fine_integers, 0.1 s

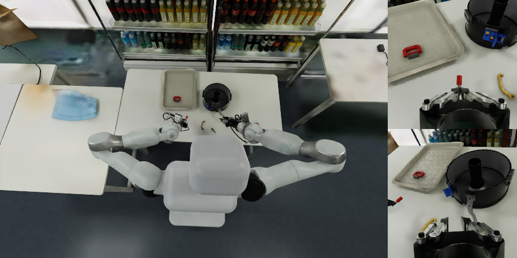R 443 -140 118, 54 50 -68, 46 -85 -26, 26. L 444 107 70, 57 -22 -79, -36 -93 0, 5. Camera -42 17 1303, 32 2 -95, 3 -100 -1
44308,-14021,11778,-24949,-4887,-9529,2607,44367,10727,6957,28163,-5251,9543,546

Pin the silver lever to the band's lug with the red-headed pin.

43432,-11553,14352,-24591,-3255,-8541,2634,43419,8343,8878,26686,-6455,11054,0
